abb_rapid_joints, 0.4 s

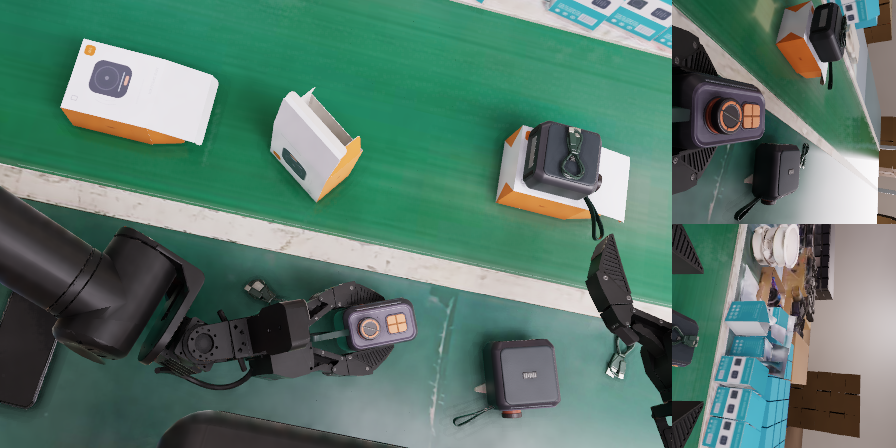R joints 32 -9 -55 -160 -37 53 33, 376 -354 255, 94 23 -26, 25 -97 3, 108. L joints 102 142 48 -131 58 -7 37, 233 -124 59, 34 -84 -43, -93 -37 -1, 55. Camera 159 35 845, 23 -10 -97, 19 -97 15
T_ROB_R: MoveAbsJ [32.0,-8.9,-54.8,-159.8,-37.3,53.0,32.6], vmax, fine, tool0;
T_ROB_R: g_MoveTo 107.8;
T_ROB_L: MoveAbsJ [102.2,142.1,47.5,-130.6,57.6,-6.6,37.4], vmax, fine, tool0;
T_ROB_L: g_MoveTo 54.6;

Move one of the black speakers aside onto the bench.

T_ROB_L: MoveAbsJ [103.9,142.7,47.2,-128.4,56.4,-7.8,36.8], vmax, fine, tool0;
T_ROB_L: g_MoveTo 42.3;
